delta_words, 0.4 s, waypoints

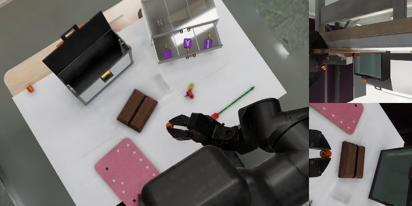R 58 1250 129, -66 73 18, 35 8 93, 17. L -38 1334 -95, -5 0 100, 0 -100 0, 6. Camera 1338, 0 99 16, 100 0 0

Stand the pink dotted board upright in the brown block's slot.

R left 17 down 31 near 47 tipaway 5 ccw 2 tipleft 4 close 17 L right 0 close 6
